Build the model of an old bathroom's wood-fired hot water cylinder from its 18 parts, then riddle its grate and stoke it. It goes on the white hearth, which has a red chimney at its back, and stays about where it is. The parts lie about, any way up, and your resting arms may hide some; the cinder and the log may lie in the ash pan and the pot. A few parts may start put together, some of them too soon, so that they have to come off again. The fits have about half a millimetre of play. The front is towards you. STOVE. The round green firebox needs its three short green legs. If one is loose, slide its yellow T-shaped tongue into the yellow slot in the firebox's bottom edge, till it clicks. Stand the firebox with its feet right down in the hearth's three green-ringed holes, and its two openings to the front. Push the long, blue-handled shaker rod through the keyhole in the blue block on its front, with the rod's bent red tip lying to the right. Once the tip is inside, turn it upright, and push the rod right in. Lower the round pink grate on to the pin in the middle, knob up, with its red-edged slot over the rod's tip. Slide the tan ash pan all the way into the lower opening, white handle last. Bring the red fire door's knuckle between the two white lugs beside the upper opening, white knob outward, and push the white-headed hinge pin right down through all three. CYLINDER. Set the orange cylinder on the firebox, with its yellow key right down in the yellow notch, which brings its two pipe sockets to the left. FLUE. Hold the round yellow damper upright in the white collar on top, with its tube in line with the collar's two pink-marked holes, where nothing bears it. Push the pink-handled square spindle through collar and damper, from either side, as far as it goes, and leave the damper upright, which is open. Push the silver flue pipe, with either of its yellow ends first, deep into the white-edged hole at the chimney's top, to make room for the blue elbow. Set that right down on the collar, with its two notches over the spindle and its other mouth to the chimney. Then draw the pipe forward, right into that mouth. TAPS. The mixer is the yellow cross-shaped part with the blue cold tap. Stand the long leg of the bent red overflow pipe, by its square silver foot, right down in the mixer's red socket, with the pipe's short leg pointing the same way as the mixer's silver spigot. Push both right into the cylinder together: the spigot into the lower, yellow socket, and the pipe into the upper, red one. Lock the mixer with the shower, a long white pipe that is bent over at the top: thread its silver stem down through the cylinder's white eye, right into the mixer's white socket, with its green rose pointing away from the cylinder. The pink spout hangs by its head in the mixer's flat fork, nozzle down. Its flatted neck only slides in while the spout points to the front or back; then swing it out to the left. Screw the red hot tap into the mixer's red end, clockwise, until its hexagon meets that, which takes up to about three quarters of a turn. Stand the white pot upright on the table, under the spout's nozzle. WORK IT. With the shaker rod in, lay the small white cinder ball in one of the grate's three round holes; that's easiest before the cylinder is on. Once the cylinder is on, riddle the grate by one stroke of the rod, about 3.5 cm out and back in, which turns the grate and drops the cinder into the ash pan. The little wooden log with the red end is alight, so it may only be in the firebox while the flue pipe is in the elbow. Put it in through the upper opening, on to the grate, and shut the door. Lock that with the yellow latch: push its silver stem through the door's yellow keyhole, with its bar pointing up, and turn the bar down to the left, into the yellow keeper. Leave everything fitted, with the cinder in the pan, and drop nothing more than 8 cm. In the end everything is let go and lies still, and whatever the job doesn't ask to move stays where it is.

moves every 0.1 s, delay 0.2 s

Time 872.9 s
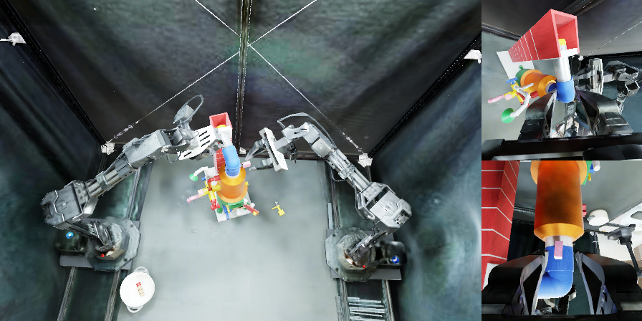C564 R516722356426563476469500595032 L494704362563570534572431508037

R509491503 L499495460513516506500
R501498500 L498498474509510504500
R500498499 L497500473508511504500
L496501469509513505500
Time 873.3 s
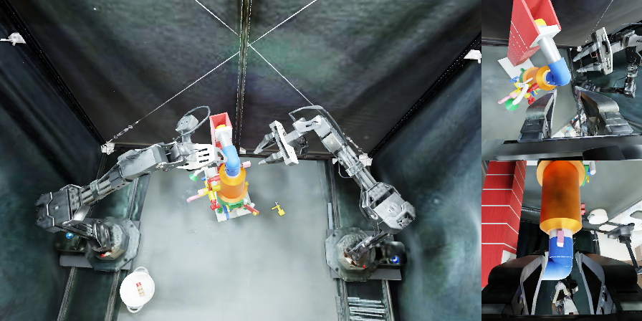C564 R522717359426563477470500595032 L494701351565568534575436486037

L497501472507511504500
L496503470508512504500
L494505468509513505500
L495504472507511504500
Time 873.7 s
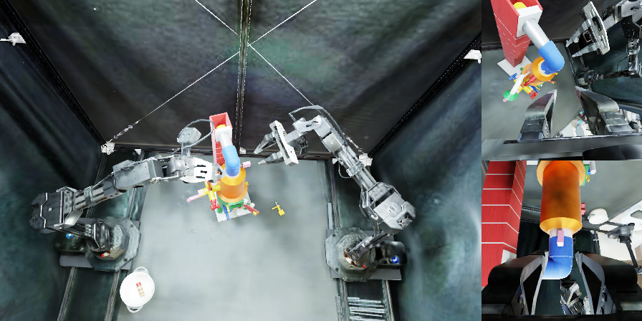C564 R522716359426563477470500595032 L493700339567568531574441467037

L494505470507512504500
L492508467508514505500
L493508472506512504500
L492509471507513505500
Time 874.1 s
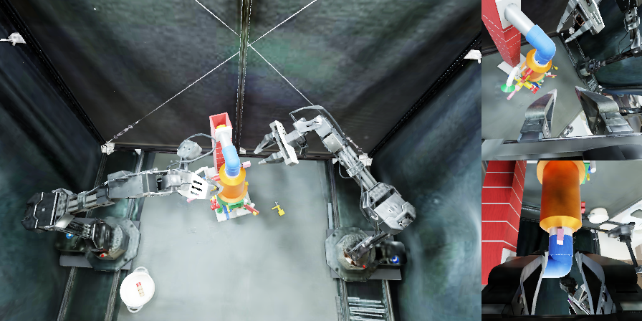C564 R522716359425563477470499595032 L492701328569568526570448451037

L491512469508514505500
L492510473506512504500
L491511472506513504500
L489514470508514505500
